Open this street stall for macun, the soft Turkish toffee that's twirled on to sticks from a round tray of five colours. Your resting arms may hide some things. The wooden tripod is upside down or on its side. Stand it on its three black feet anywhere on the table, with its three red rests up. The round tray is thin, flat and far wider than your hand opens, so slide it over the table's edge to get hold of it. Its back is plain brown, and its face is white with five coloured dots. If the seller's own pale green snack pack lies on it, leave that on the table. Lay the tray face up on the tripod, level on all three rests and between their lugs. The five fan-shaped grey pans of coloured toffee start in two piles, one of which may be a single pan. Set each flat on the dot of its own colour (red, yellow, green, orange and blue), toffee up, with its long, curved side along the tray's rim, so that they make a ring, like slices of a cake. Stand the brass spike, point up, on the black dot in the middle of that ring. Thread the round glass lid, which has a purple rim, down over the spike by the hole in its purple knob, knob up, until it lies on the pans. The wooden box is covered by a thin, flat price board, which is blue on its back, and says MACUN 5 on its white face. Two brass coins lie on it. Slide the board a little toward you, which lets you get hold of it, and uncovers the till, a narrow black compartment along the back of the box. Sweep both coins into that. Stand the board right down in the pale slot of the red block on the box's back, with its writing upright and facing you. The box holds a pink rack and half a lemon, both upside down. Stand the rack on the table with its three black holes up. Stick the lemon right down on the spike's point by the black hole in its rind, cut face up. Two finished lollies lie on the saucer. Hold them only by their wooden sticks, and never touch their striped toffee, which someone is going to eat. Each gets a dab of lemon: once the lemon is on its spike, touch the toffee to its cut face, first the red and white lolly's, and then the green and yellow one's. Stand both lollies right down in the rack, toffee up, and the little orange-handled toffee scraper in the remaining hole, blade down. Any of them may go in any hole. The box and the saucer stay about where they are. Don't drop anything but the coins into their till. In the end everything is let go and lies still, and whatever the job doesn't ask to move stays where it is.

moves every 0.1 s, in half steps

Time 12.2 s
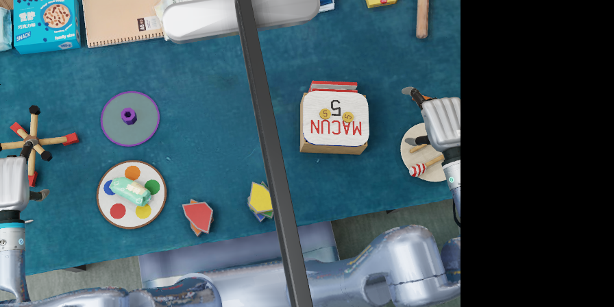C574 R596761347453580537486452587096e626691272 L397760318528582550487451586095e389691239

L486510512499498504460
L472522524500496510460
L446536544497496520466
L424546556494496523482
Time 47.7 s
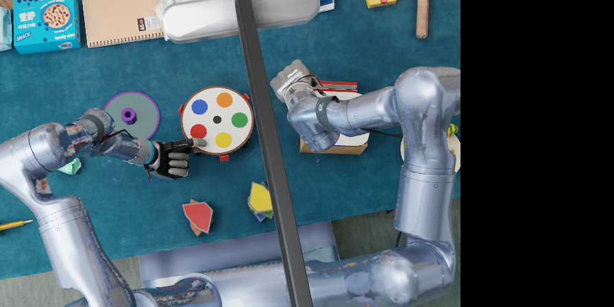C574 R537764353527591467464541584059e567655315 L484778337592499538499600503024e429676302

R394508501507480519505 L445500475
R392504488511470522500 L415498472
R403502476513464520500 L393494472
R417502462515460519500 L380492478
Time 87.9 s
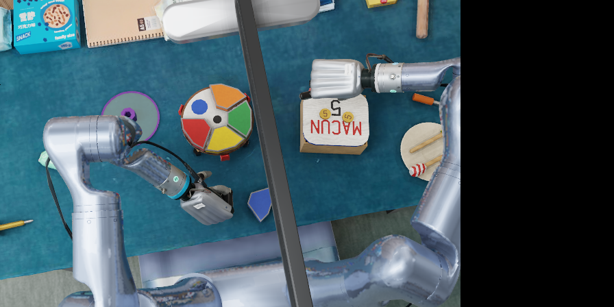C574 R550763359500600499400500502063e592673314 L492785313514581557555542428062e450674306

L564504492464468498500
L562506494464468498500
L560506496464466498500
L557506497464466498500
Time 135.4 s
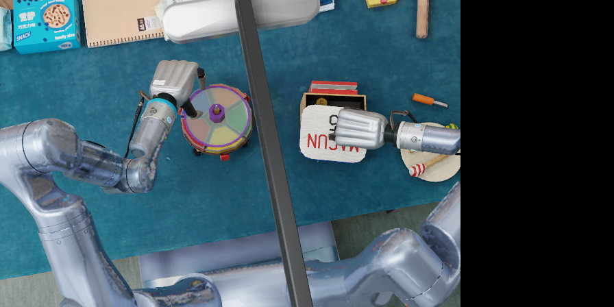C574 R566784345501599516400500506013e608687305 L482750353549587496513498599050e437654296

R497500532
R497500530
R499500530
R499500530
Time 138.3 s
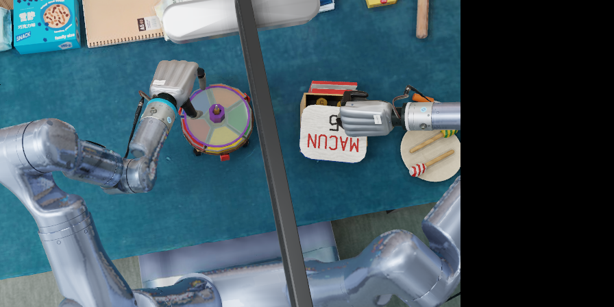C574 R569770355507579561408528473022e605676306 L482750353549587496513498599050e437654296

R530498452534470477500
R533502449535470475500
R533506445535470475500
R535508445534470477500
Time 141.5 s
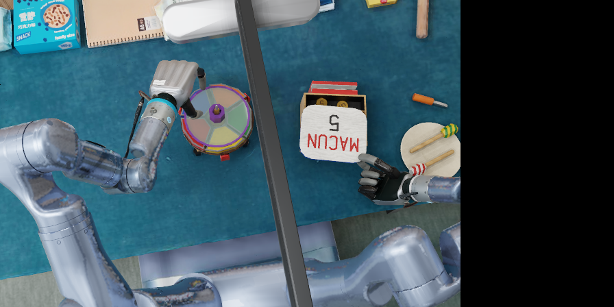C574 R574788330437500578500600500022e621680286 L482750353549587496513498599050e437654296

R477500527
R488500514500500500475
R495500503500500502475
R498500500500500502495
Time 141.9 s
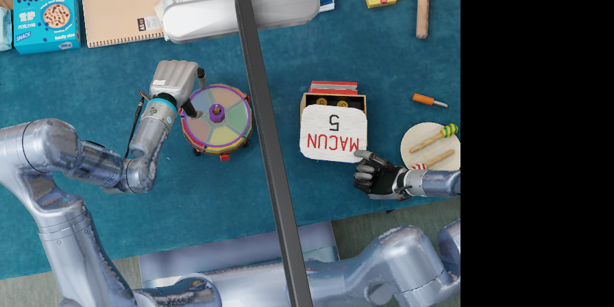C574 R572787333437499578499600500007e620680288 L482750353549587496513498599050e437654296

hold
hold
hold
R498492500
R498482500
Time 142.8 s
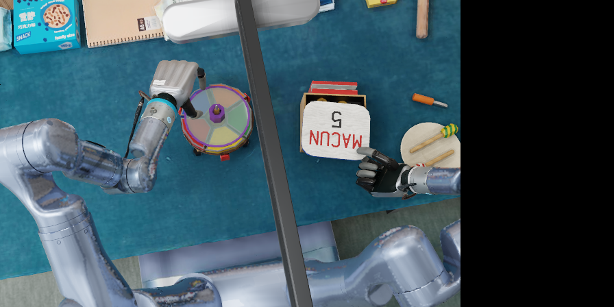C574 R572782333437499578499600500007e619675287 L482750353549587496513498599050e437654296

R496496499
hold
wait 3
R499488504497506508497
R501478506495512515497
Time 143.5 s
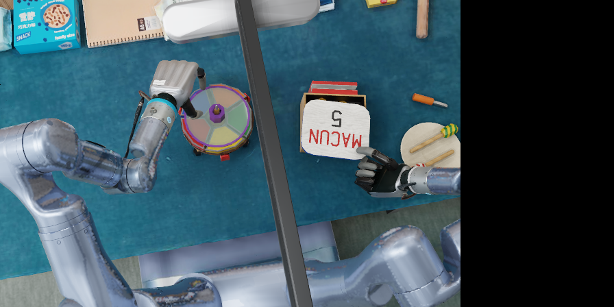C574 R571780333439498579495600499007e619674287 L482750353549587496513498599050e437654296

R502462512493520527497
R504454515490528537497
R501452518490532539497
R498454522489534541497
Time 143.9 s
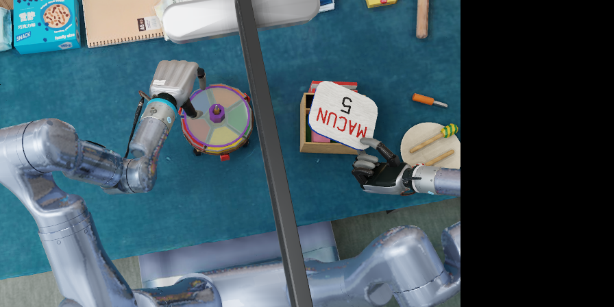C574 R571773336456492589473596495007e620674286 L482750353549587496513498599050e437654296

R494458525491536541497
R491462529493538539497
R487466528491540539497
R487468530493540539497
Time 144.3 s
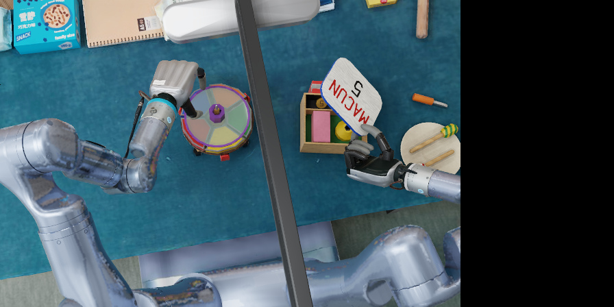C574 R570765342484490598446584500007e622677282 L482750353549587496513498599050e437654296

R485472532493540539497
R486474534493542539497
R486478534494542537497
R487484532492544537497
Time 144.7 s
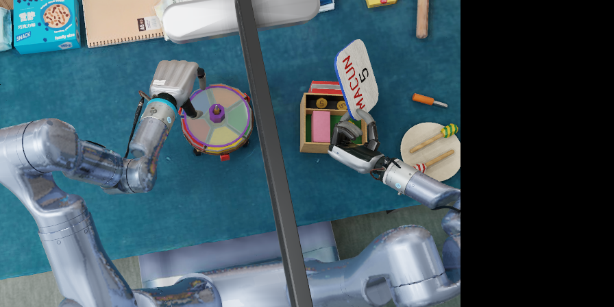C574 R566758350520494598426564519007e625687275 L482750353549587496513498599050e437654296

R484486534492544537497
R482488534492544537497
R482492534493546539497
R482496534491546541497
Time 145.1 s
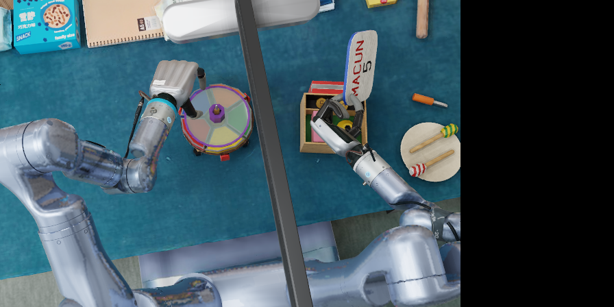C574 R562755357549506587421546542007e623705268 L482750353549587496513498599050e437654296

R482498534491546541497
R480494533493546539497
R476496533495544540497
R476498533496544538497
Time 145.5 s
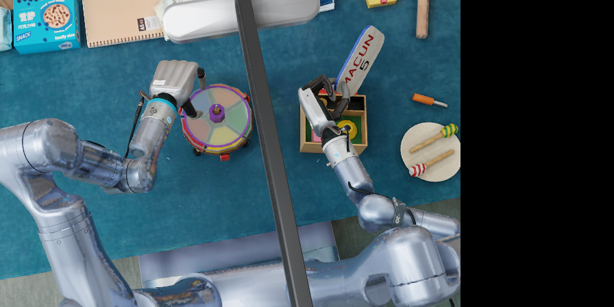C574 R558753364570525566429527565007e611725274 L482750353549587496513498599050e437654296

R479500531496546534497
R479502531498546536497
R479502529498546534497
R479502527499548532497e378532561
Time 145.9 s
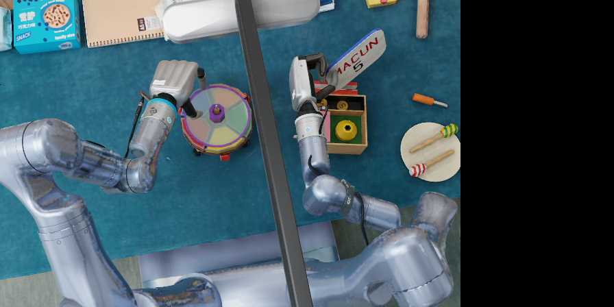C574 R554753371580545540450512586007e587739283 L482750353549587496513498599050e437654296

R478506523501548533497e381510567
R480504521501546529497
R483506517502548527497
R483508515504548525497e398450574
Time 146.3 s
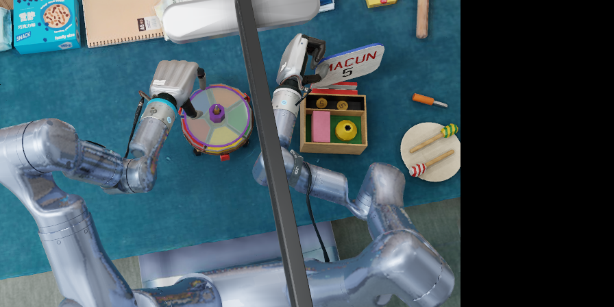C574 R551755375578561516478504597007e567738296 L482750353549587496513498599050e437654296

R487504508505544519497
R493502503506542515497
R494516497503526509497
R496522497500512502498
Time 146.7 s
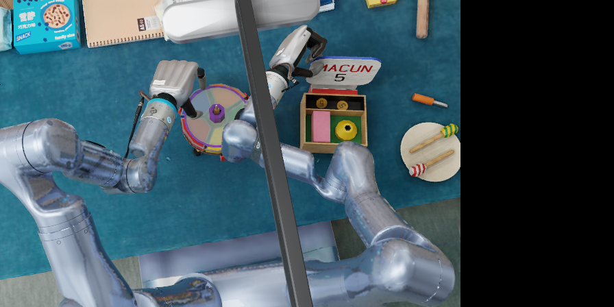C574 R549757377571570497506498600007e551729304 L482750353549587496513498599050e437654296

R500518498e490488509
R498506498e499492508
hold
hold
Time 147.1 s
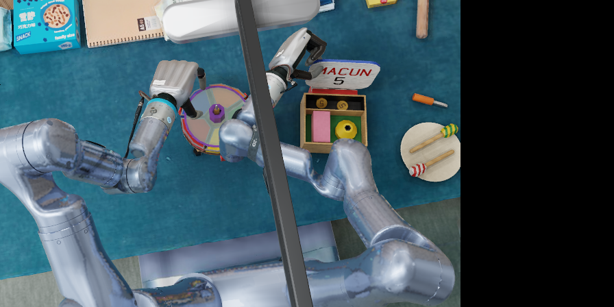C574 R549758376571570496507499600007e549728305 L482750353549587496513498599050e437654296

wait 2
R500500502500498500498
R498500502502496500498
R500504500
R500506500e506484515
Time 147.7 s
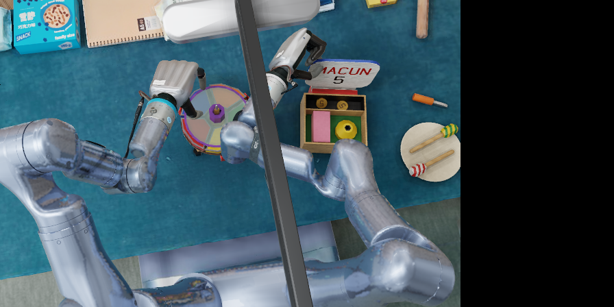C574 R549759376571571498506498600007e550728305 L482750353549587496513498599051e437654296

R500510500e503480519
R504504501
R502508500
R500510500
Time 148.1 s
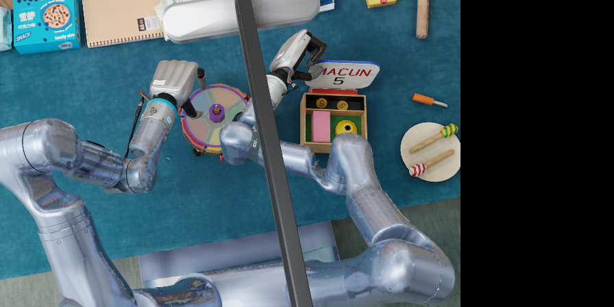C574 R550760377571570498506497600007e551726307 L482750353549587496513498599051e437654296

R498518500e496486510
R496522499e494484511
R502514500
R502514500
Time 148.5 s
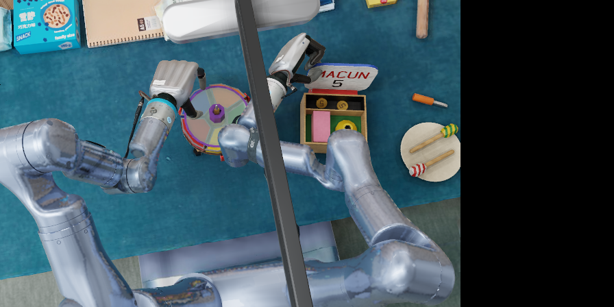C574 R550763376571570498506497600007e550724308 L482750353549587496513498599051e437654296

R498512500
R496506499e497494504
R496502501e497492506
hold
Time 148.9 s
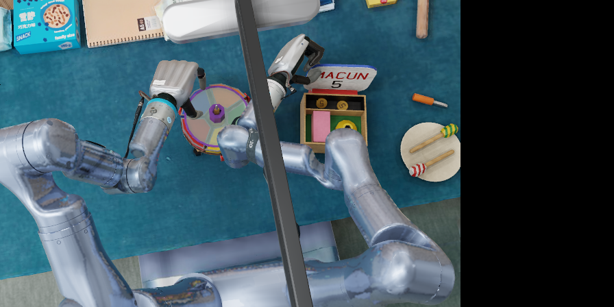C574 R549764376571570498505498600007e550723308 L482750353549587496513498599051e437654296

hold
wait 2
R500502500500500500532
R500502500500500500532
R498502500500500500518
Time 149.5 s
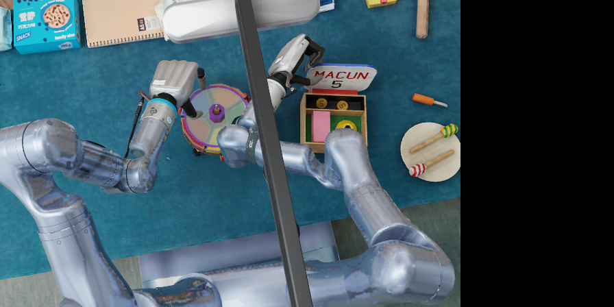C574 R549764377571570498506497600027e550723308 L482750353549587496513498599051e437654296

R498502500500498500505
hold
hold
hold
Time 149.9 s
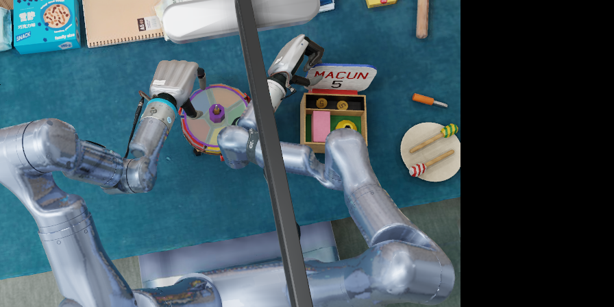C574 R549765376571570498505497600027e549723308 L482750353549587496513498599051e437654296

R492492501
R482482501
R469472501502498502523
R466466498504498503523e477470514
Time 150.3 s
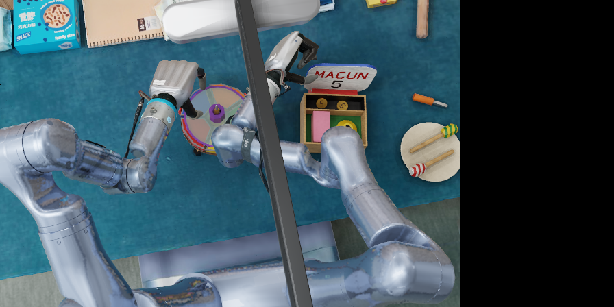C574 R545761377571571500504497600042e549722309 L482750353549587496513498599051e437654296

R464472494513482510512e517482517
R469478491522468516505
R487492482521462518500
R496496477519458519500
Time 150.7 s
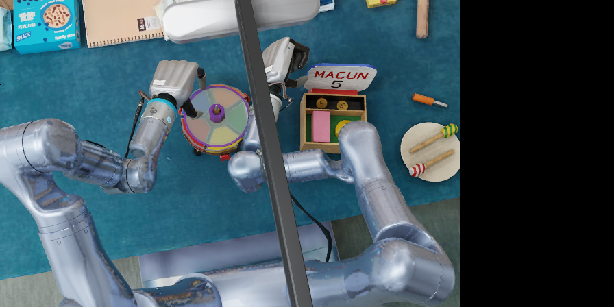C574 R538757375560577523484483597047e557721311 L482750353549587496513498599051e437654296

R509506471511454518500
R516512466508452515500e620482498
R520520463504450515500e621466490
R523524461500448512500
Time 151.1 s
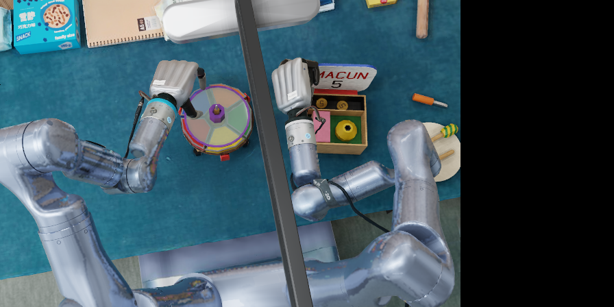C574 R540759368532582547452471583047e584716310 L482750353549587496513498599051e437654296

R529528460496448510500
R531530461497450508500
R533530459495450507500
R535532459491448505500
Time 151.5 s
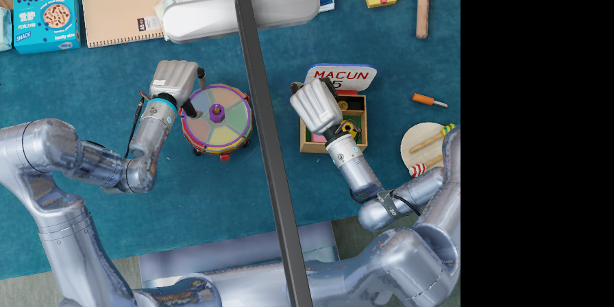C574 R545765359504586550428467562047e604703305 L482750353549587496513498599051e437654296

R536532463489450502500
R536534465490452500500
R532532469488452500500
R532532469486452500500
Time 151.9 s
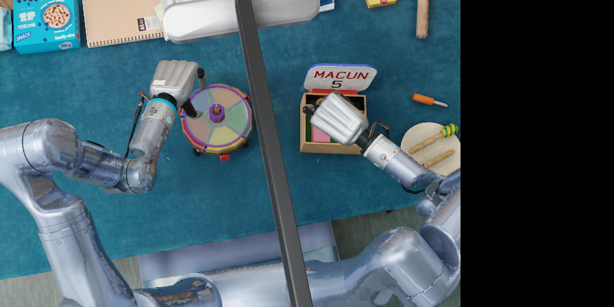C574 R551772351484591538412469537047e608694303 L482750353549587496513498599051e437654296

R526526476482452497500
R519526481478454496500
R510518489476458496500
R504518490473462493500
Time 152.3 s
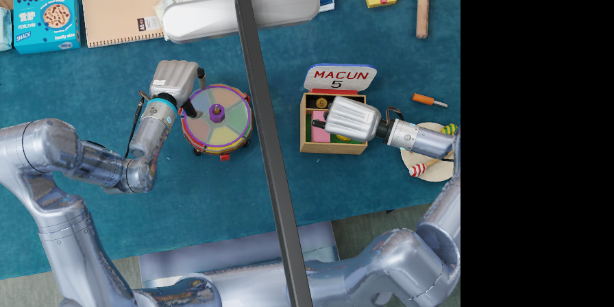C574 R556777347477597512404476515047e604694307 L482750353549587496513498599051e437654296

R498510498479472492500
R496506501487480494500
R494502499494490499500
R496500499
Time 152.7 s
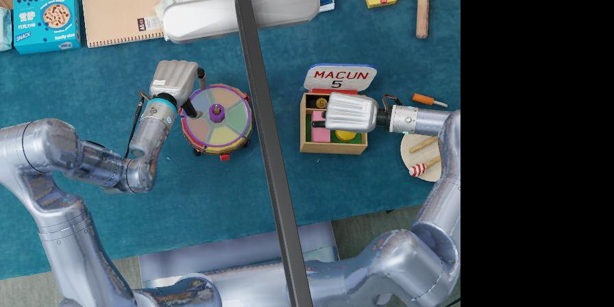C574 R556778348480598502402480506047e601697309 L482750353549587496513498599051e437654296

R496500497
hold
R496500497
R496500497
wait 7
R496516497
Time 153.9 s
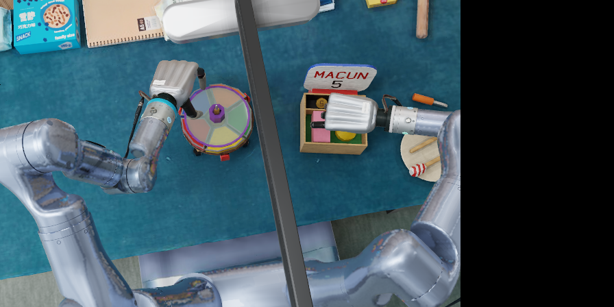C574 R555779347479598501402479505047e600698309 L482750353549587496513498599051e437654296

R495530495498500500500
R494536497
R496536501
R495532503
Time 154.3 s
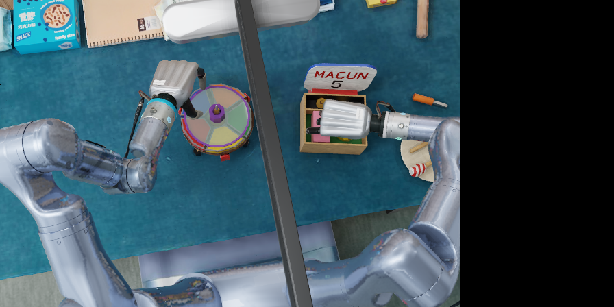C574 R553786346479598500402479505047e599704308 L482750353549587496513498599051e437654296

R497524504
R499518506
R499516504
R499508504
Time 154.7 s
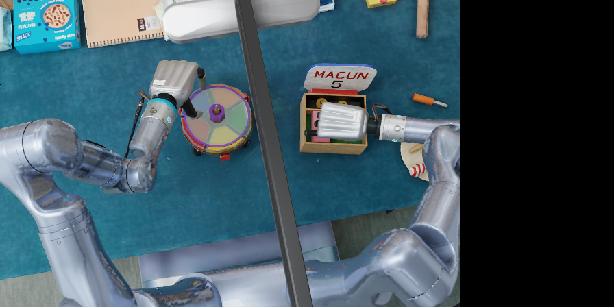C574 R553789346479598500402479505047e598708307 L482750353549587496513498599051e437654296

R501504504
R502504502498502498476
R502504502500502498476
R501502504500500498489
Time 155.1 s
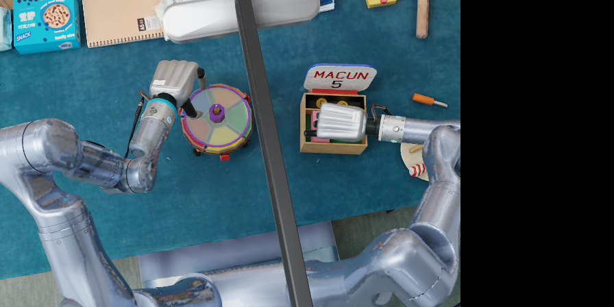C574 R552789346479598500402479506040e598708307 L482750353549587496513498599051e437654296

R503502505500500498490
R503502505500500498490
R502502502500500500490
R502492502
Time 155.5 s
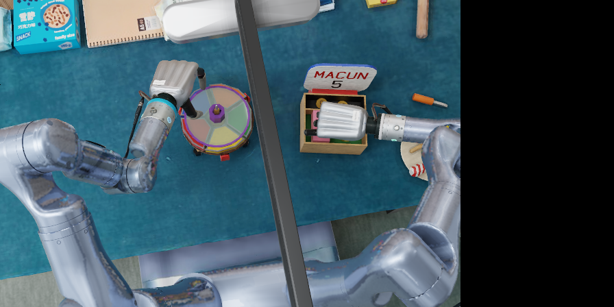C574 R553789347479598500402479505040e598709307 L482750353549587496513498599051e437654296

R502482502
R503466505
R503458505
R503456507
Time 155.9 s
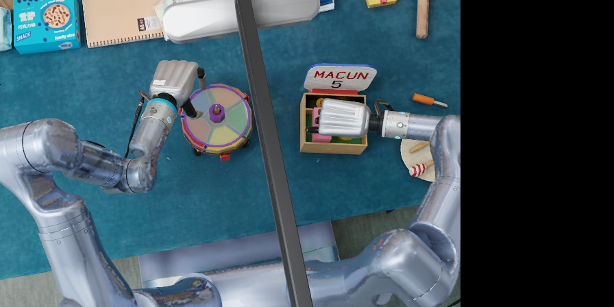C574 R552782346479598500402479505040e599701309 L482750353549587496513498599051e437654296

R503460505
R503476505
R503494505
R503502505
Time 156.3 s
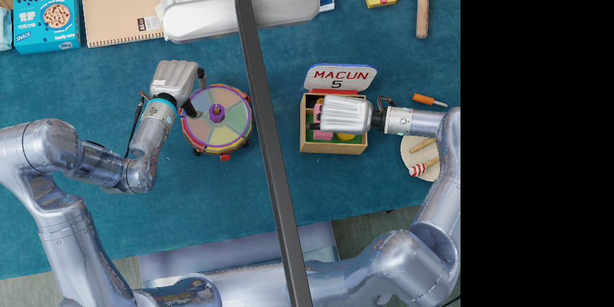C574 R552778346479598500402479505040e599695310 L482750353549587496513498599051e437654296

R504500503
hold
R504500503
R503500505
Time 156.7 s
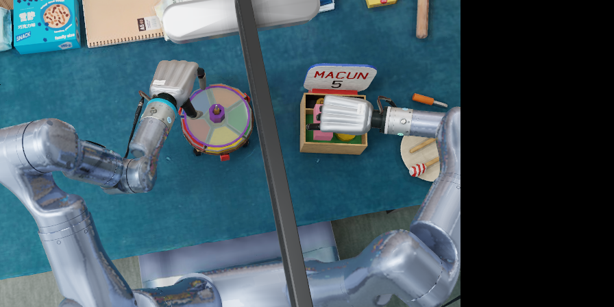C574 R552778346479598500402479505040e599695310 L482750353549587496513498599051e437654296

R503500505
R503500505
R503500505
R503500505
R503500505
R503500505
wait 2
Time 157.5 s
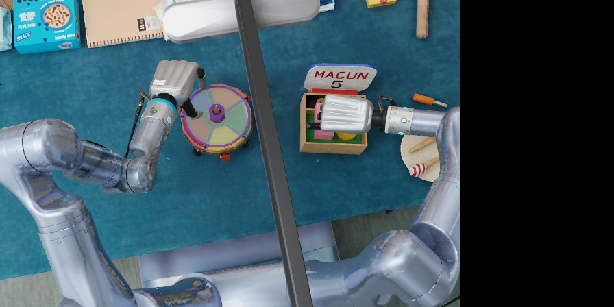C574 R553778347479598500402479505040e600695310 L482750353549587496513498599051e437654296

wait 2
R498496500510500500490 L500500500500500500506
R498492500520498501490 L500500500500500500506
R493486493534496504490
R486480486548492506490
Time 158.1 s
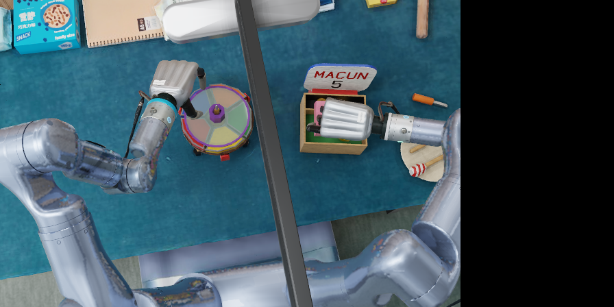C574 R552777347479595521402479498040e601695309 L482750353549587496513498599052e437654296

R476478474548490506490
R470480473550490504490
R463482466550488504490
R460482463550488504490
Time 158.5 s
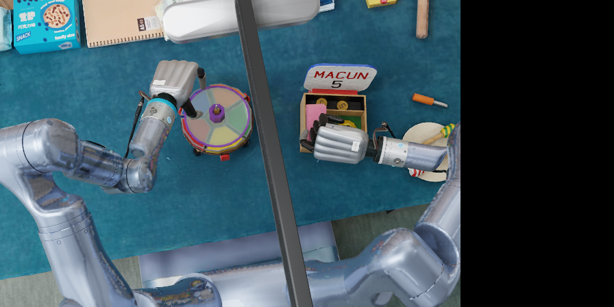C574 R546773341475579556403483481040e604698306 L482750353549587496513498599052e436655297

R458484459550488504490 L513500494503506494495
R456484460550488504490 L526500490506512487495
R454488458548486504490 L542504479510522477500
R454488460548486504490 L555504475513530472500
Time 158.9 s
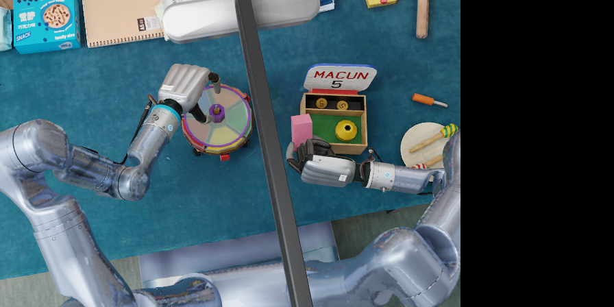C574 R538770333468552579406493467040e604706303 L491750349558581493527489596052e431661298

R454488460550486502490 L555504477512534474500
R456488460550484502490 L552500482514538478500
R458494463548484502490 L545502483511544484500
R457494465550486502490e489544482 L541504485508546489500
